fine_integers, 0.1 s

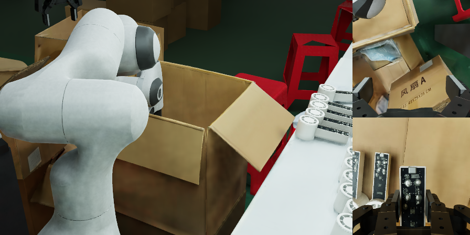R 555 155 -157, 2 1 -100, -41 91 0, 26. L 325 302 318, -1 1 -100, -100 0 1, 85. Camera -314 -893 688, 60 64 -48, 73 -69 0
55536,15452,-15708,-6489,30479,7,2632,32482,30221,31821,-22189,22228,318,8491

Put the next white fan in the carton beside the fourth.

56115,15375,-18244,-6422,30507,12,19,32482,30220,31820,-22189,22228,318,8499
